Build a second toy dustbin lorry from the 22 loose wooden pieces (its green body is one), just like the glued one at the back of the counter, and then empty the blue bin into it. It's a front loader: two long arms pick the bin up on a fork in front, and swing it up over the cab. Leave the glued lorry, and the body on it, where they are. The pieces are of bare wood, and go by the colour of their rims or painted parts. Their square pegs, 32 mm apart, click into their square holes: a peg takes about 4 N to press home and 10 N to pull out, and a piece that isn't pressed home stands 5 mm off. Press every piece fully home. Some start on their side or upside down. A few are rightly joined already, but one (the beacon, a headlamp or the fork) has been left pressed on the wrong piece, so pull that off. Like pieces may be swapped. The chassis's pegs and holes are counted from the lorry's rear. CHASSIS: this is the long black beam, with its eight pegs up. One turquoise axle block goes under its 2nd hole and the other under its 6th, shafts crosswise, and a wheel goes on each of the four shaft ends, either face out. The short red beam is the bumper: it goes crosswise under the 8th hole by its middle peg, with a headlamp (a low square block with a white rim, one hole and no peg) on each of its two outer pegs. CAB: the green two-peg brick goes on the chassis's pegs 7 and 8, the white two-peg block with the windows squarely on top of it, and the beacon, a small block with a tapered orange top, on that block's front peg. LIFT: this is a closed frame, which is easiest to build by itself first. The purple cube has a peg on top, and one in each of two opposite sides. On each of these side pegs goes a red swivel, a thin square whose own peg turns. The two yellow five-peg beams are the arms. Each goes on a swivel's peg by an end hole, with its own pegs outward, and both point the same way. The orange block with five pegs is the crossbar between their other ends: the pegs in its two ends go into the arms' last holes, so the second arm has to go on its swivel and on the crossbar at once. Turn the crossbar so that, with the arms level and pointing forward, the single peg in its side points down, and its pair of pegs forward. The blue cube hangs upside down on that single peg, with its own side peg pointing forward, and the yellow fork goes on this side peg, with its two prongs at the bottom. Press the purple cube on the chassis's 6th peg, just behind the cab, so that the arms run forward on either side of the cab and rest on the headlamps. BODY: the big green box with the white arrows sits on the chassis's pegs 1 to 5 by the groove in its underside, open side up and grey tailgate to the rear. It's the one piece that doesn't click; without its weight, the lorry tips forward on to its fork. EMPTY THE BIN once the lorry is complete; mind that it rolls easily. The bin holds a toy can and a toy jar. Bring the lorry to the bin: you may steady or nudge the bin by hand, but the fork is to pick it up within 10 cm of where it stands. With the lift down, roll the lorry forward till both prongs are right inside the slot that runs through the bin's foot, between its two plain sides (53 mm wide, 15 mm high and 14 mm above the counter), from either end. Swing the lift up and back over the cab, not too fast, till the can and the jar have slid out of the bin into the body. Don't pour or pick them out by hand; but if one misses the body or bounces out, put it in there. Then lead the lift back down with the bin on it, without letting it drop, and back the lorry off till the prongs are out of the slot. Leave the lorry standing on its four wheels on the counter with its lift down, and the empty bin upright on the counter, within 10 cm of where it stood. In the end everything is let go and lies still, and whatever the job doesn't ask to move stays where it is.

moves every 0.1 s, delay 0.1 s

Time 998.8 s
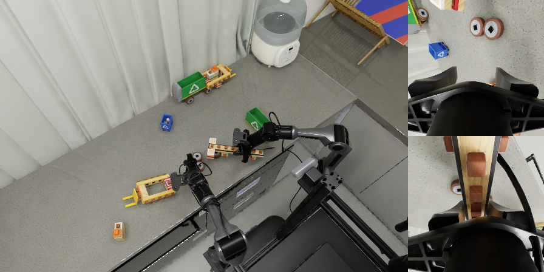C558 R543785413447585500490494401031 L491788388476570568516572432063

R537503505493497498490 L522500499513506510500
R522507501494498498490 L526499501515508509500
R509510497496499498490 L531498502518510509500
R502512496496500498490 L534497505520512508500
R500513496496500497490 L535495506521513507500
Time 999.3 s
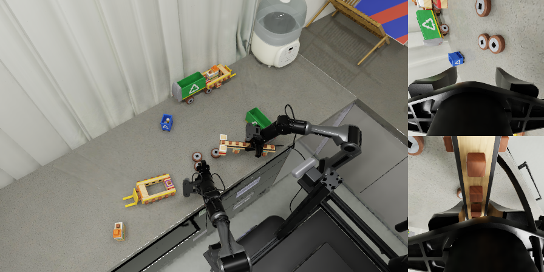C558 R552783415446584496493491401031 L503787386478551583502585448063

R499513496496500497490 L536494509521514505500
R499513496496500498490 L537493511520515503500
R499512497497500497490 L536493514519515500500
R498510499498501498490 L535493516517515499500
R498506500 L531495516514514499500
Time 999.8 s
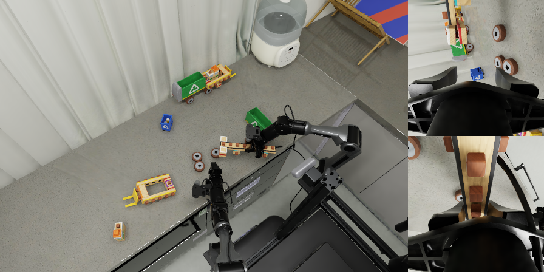C558 R552785414448585494493489401031 L516785389492528596494596471063

R499503500 L524498518511512498500
L518499518509509498500
L514499517507508497500
L510500515506506498500
L509499514505506498500
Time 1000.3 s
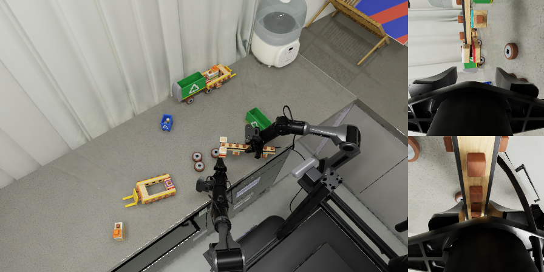C558 R552786414448585494492488401031 L522785395502519598496598481063

L508497513506505498500
L508495513506505498500
L508494514507505498500
L506494512506504498500
L506494509505503499500
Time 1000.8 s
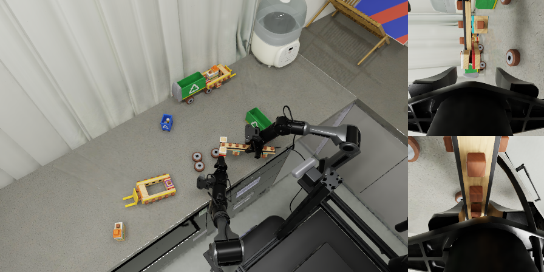C558 R552786414448585494492488401031 L523785397505516599498599484063

L505494506504503500500
L505495505504503500500
L505495505504503500500
L504495505504502500500
L503495504503502500500
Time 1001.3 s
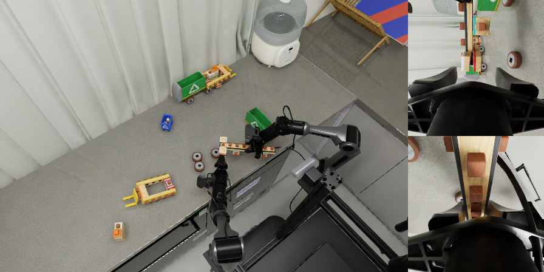C558 R552786414448585494492488401031 L524785398507515599499599485063

L502496503
L501498502
hold
hold
hold
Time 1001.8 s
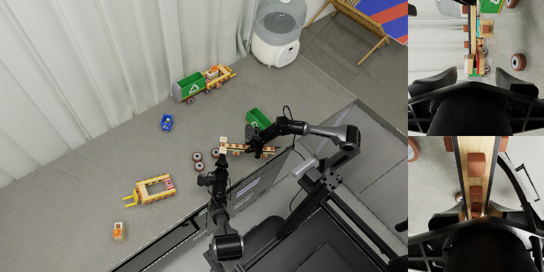C558 R552786414448585494492488401031 L524784399508513599498599487063

hold
L501500506
L502501513
L502501511
L501500511
L501499511
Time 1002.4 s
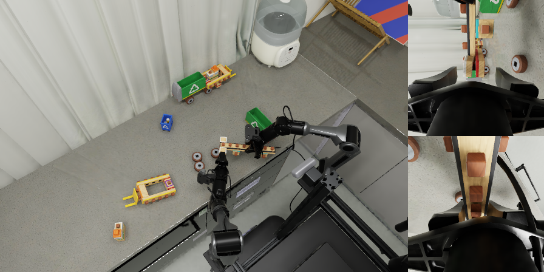C558 R552786414448585494492488401031 L524785403508514599498599486063

L502499510
L502498509
L502498508
L502498508
L502498508
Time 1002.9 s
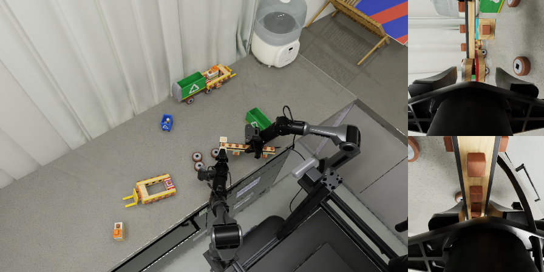C558 R552786414448585494492488401031 L525785407508514599498599486063

L501497508
L501497506
L501496503
L501496501
L502496500
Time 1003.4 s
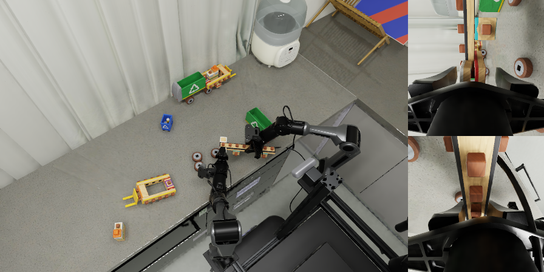C558 R552786414448585494492488401031 L525786409508514599498599486063

L502496500
L501496500
L501496500
L500497499
L500497499
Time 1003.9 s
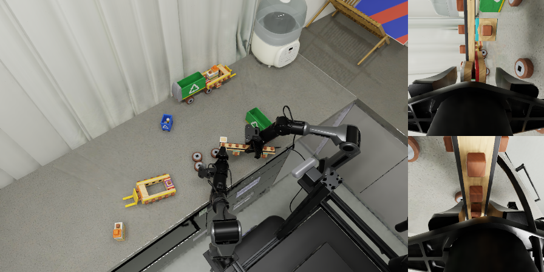C558 R552786414448585494492488401031 L525786409508514599498599486063

L500497499
L500498499
hold
hold
hold
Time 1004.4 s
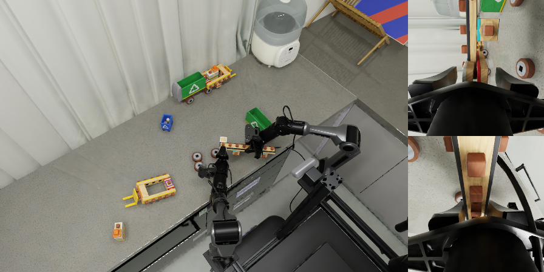C558 R552786414448585494492488401031 L525785409508513599498599487063

L500500500501500501460
L500501500501500501460
L500501500500500500460
L501500500500500499469
L501500500500500499470
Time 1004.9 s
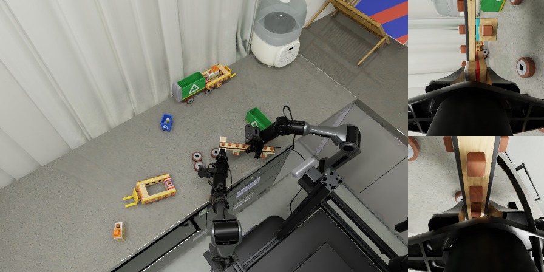C558 R552785414447585494492488401031 L525785409508513599497599487031

L501500500500500499470
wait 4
L501500500500501499525
L500500500500500499525
L500500500500500500520
hold
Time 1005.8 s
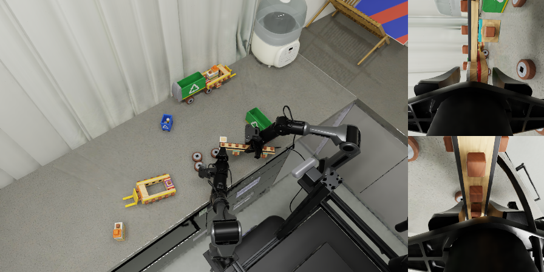C558 R552785414447585494492488401031 L526784409508512599500599488055

L499502500
L499502500
L499502500
L499501500
hold
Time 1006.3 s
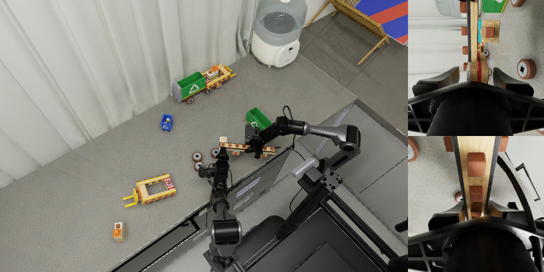C558 R552785414447585494492488401031 L526784409508512599498599488055

L499502500
hold
hold
hold
hold
hold
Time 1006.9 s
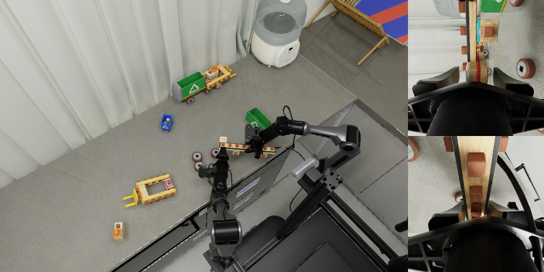C558 R552785414447585494492488401031 L525785409508513599498599487055

hold
L498499489500500500517
L498498477500500500517
L497495467500500501508
L498495463500501503500
L496489472500500510500
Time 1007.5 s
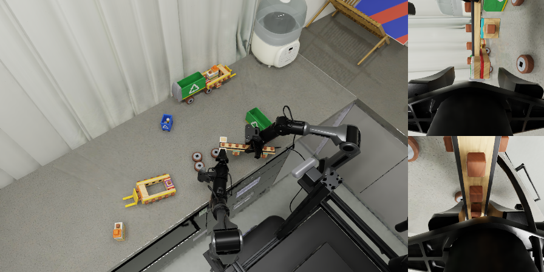C558 R552785414447585494492488401031 L524781401507510599497599490071

L495484481500499517500
L492485491498498521500
L490487498497497523500
L489489503494497523500
L488492506492497523500
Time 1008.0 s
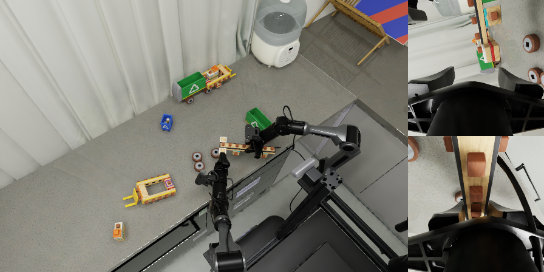C558 R552786414447585494492488401031 L521774396501513599470595488071

L487496508490498522500
L486499509489498522500
L486501511487499521500
L486505512485500522500
L485508513484500520500
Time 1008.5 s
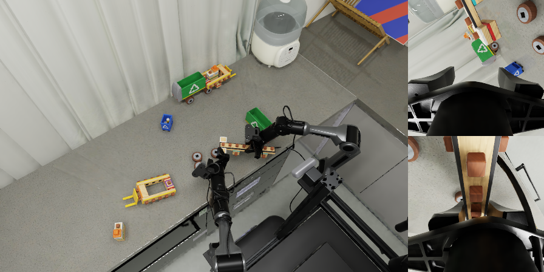C558 R552786414447585494492488401031 L514770400492527596444578473071

L485510513483501521500
L485511514482502520500
L485512514481503519500
L485513514480504517500
L483514513479504516500
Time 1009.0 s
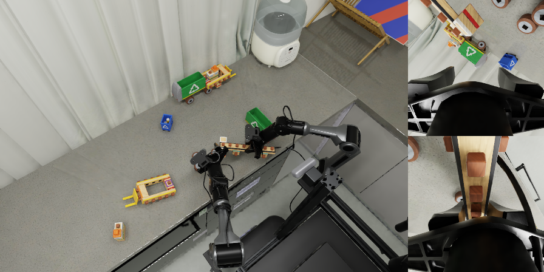C558 R552786414447585494492488401031 L509772406487546588425554461071

L483515512479505516500
L483516511479505515500
L483517511479506514500
L483517510478507513500
L483518509478508511500
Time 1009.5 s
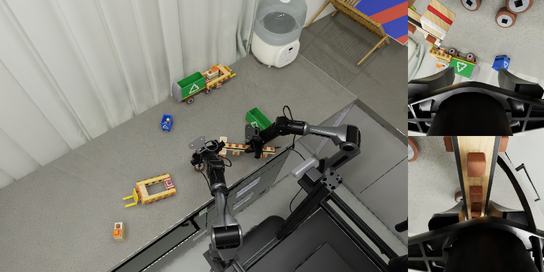C558 R552786414447585494492488401031 L503776411485564575414530458071

L483518508478509510500
L484520506478510509500
L485521505478510508500
L487522502479510507500
L489520499480509505500
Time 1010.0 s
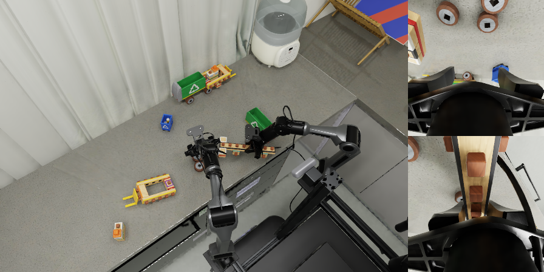C558 R552786414447585494492488401031 L498784417487581558406509467071

L491516496484507503500
L494513493486506502500
L495511492489504501500
L497509491490503501500
L497509490491502501500
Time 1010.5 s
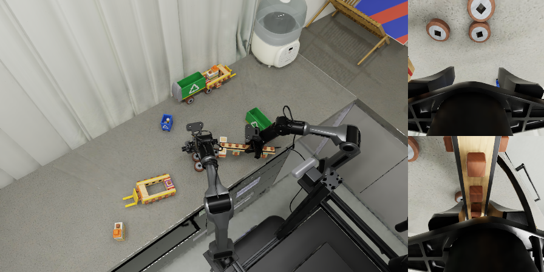C558 R552786414447585494492488401031 L496790419491588546403502476071

L497508489491502501500
L496507489491503500500
L496505489492502500500
L497502488493500500500
L498499488495499500500
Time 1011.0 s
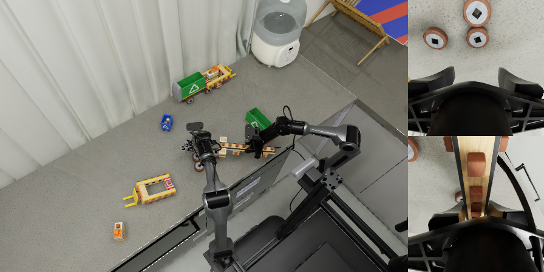C558 R552786414447585494492488401031 L496793420493591541402500481071

L499498488496498500500
L499498488496498500500
L499497488496498500500
L499497489497499500500
L498496493
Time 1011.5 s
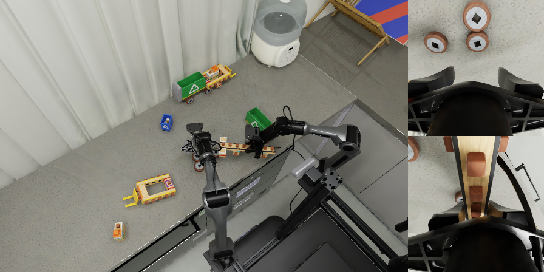C558 R552786414447585494492488401031 L496793418493592538402501481071

L498496496
L498499497
hold
hold
hold
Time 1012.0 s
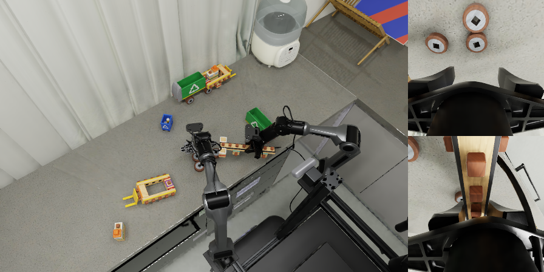C558 R552786414447585494492488401031 L496793417493592537402500480071

hold
L500515500
L500528500
L499537504
L499537508
L499527509
L499525508
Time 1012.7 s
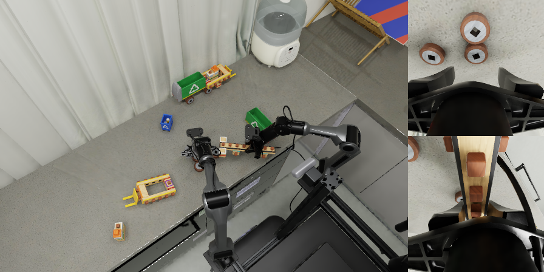C558 R552786414447585494492488401031 L496804416493593536402500480071

L499523508
L499523507
L499522507
L499519506
L499515505
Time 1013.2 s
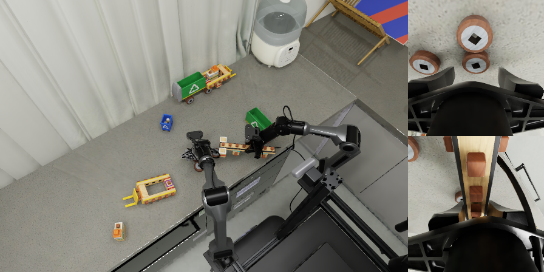C558 R552786414447585494492488401031 L495811418493593537402500480071

L500513505
L500512504
L500513504
L500513504
L500510504
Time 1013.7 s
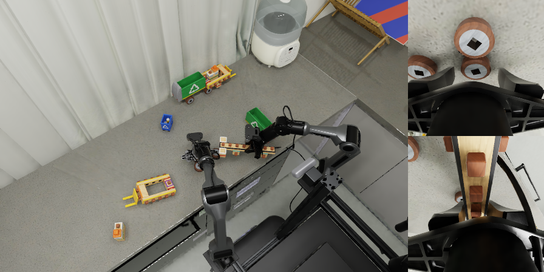C558 R552786414447585494492488401031 L495815418493593537402500480071

L500507504
L500505503
L500504503
L500503503
L500503503
L500503502
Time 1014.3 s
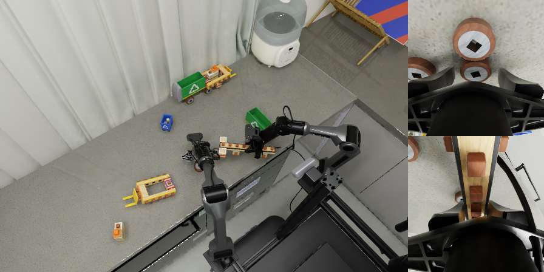C558 R552786414447585494492488401031 L495816419493593537402500480071

L501502501
hold
hold
hold
hold
L501500500500500500460
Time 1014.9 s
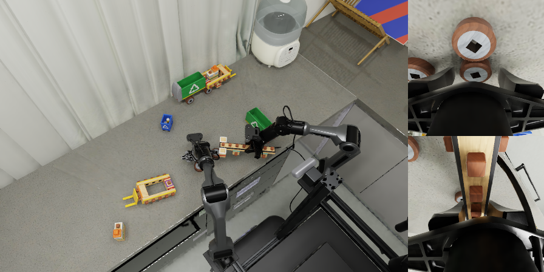C558 R552786414447585494492488401031 L495817419493592537402500480071

L500500500500500500460
L500500500500500500460
L500500500500500500460
L500500500500500500460
L501500500500500500460
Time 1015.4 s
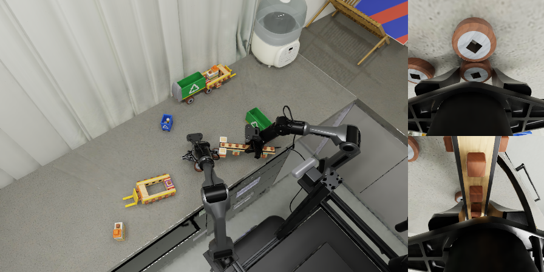C558 R552786414447585494492488401031 L495817419492592537402500480051

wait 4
L500488500
L500476500
L498465497500499500490
L497457494500498500490
L490458484501496500490
L484463475500494500490
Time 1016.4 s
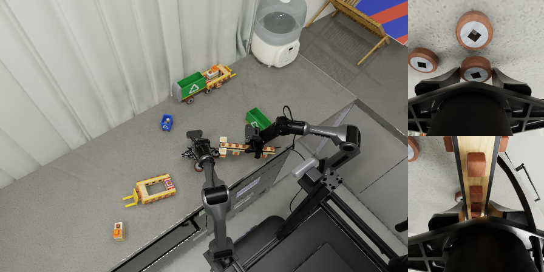C558 R552786414447585494492488401031 L495807418492593537402500479051

L482470474500494500490
L479478469499493500490
L477482465498492499490
L476484462498492499490
L483489473498494499490
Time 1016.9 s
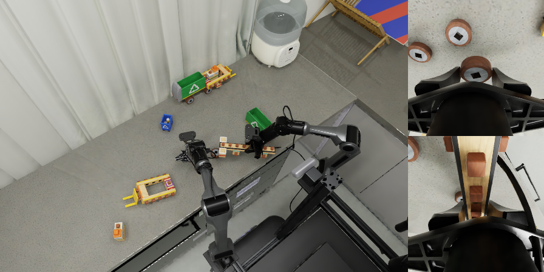C558 R552786414447585494492488401031 L486796406487592537405500469051

L492495485499497499490
L499500494
L500502496
L499501497
R493495508505498504490 L499500498
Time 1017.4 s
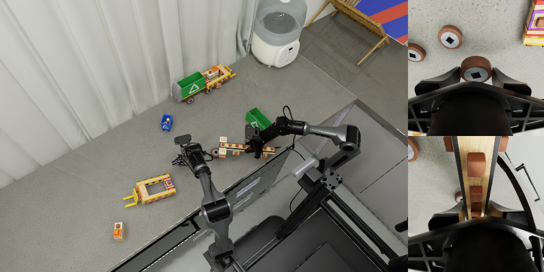C558 R552786414447585494492488401031 L484795403486592537406500466051

R487490517510497509490 L499500498
R479484527514497513490
R475481534515498514490
R480484528511499511490
R481482526510499511490
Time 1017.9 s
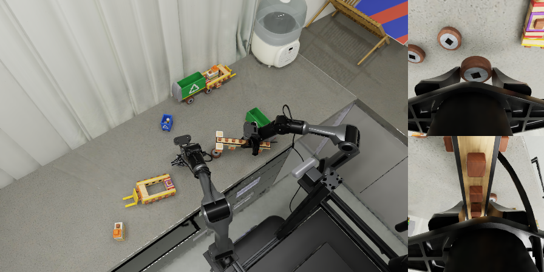C558 R546783422439579502498501400031 L484795402487593536406500466051

R481479524510499512490
R480477523510499512490
R481477520509500512490
R483478518508500511490
R486479516507500511490
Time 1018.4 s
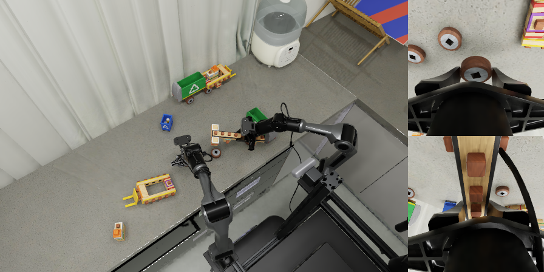C558 R541781428433574508501511401031 L484795402487593536406500466051

R487479514506500511490
R488479513506501510490
R489480513506501510490
R490481513506501510490
R491481513506501510490
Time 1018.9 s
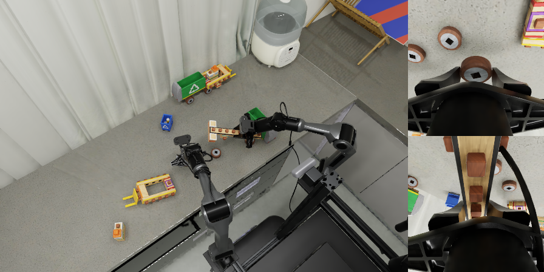C558 R538779432428569511502518402031 L484795402487592536406500466051

R493483510504501508490
R495486507502502506490
R496488506501502505490
R496487506501502506490
R496486506502502506490
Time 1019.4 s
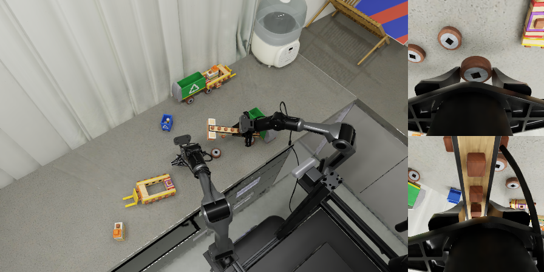C558 R537778433426567512502519402031 L484795402487592536406500466051

R496486506502502506490
R497488505501502505490
R498490503501501504490
R499492501
R500493500
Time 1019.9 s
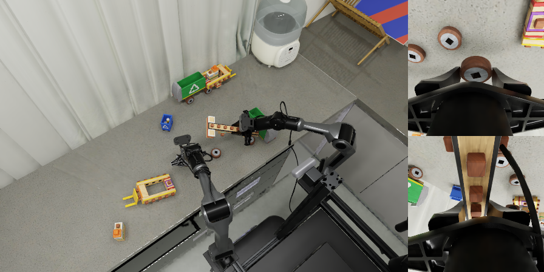C558 R536776434424564513500520402031 L484795402487592536406500466051

R500494500
R500496500
R500497500
R500498500
hold
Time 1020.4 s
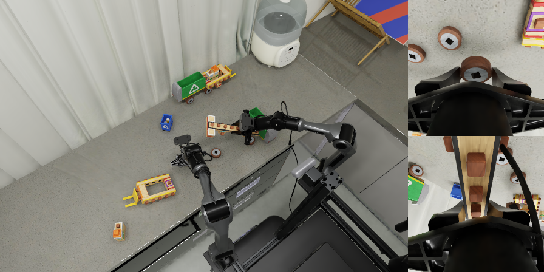C558 R536775434424563513500521402031 L484795402487592536406500466051

hold
hold
L503500493500506506490
L505499486501511512490
L508498485503516516490
L508498489504518518490
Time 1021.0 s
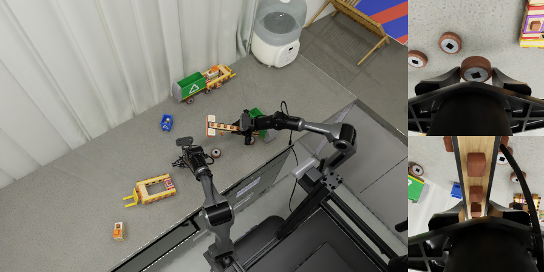C558 R536775434424563513500521402031 L486794398483591538404493474051

L509497494505519518490
L509497497505520518490
L509497499505520518490
L510497500505521518490
L511497502505521518490
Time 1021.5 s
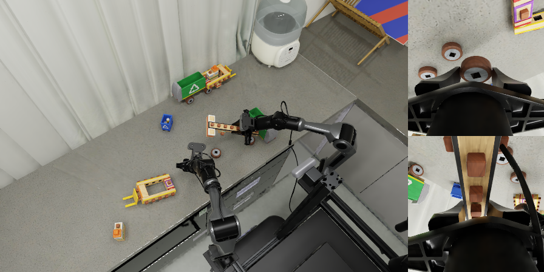C558 R536775434423563513500521402031 L490792395475584548404473498051

L511496503505521518490
L512496505506521518490
L513496506506521517490
L514496507506522517490
L514496507506522517490
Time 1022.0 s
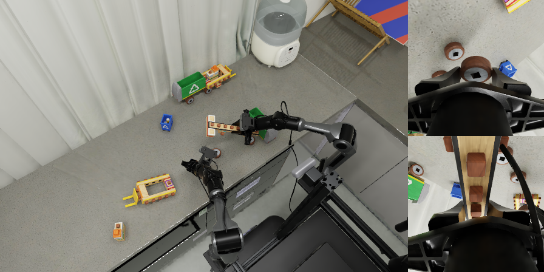C558 R536775434423563513500521402031 L495790394473574562416450522051

L515496508506522517490
L517496509507522517490
L518496509507522516490
L519496509506523516490
L520496510506523516490
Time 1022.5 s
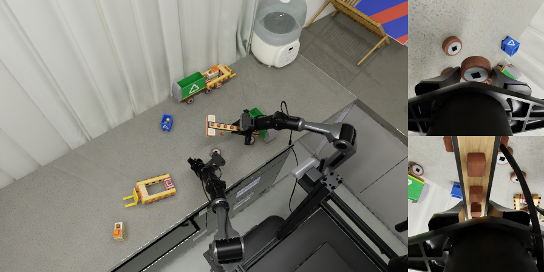C558 R536775434423563513500521402031 L499787395476564573435434536051

L521496510506523516490
L521496511506522515490
L522496511506522515490
L521496511506522515490
L520497510506521514490
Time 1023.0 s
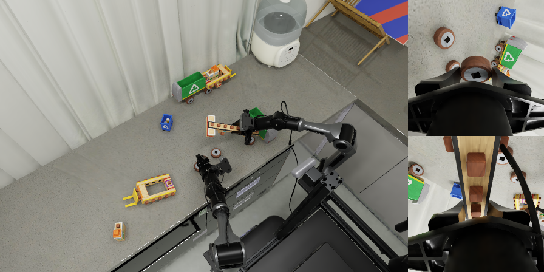C558 R536775434423563513500521402031 L504784397484554583463419546051

L521497510506521513490
L522497511506521513490
L523497511505522513490
L523497512505522513490
L523500512504522512490
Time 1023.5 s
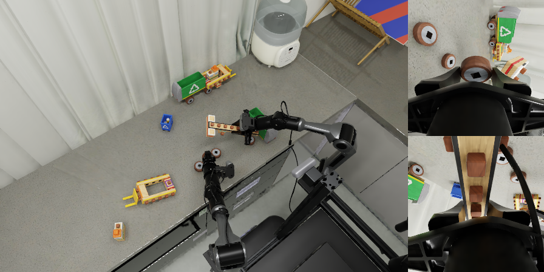C558 R536775434423563513500521402031 L510780401497544590496410544051

L522501513504521511490
L521500514504521511490
L520498515505521511490
L519497516505521510490
L519497517505522510490
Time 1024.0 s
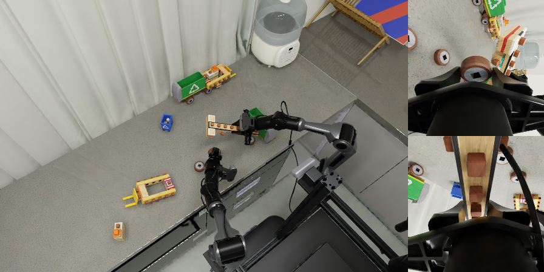C558 R536775434423563513500521402031 L517778405514540591526410536051

L518497518505522509490
L516497518504521509490
L514498518504520508490
L512498518504518506490
L509499515503514503490
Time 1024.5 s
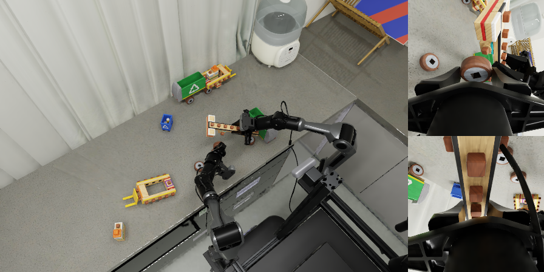C558 R536775434423563513500521402031 L522776412533539586552416518051

L506500513502510501490
L504500512502508499490
L502500512502507498490
L502499512502507498490
L502498512502506498490
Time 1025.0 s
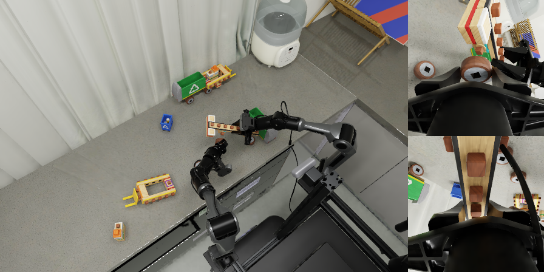C558 R536775434423563513500521402031 L523776416542539582561421507051

L502498510502505498490
L502498507501503496490
L502498505500501495490
L501498504500499494490
L501498504500499493490
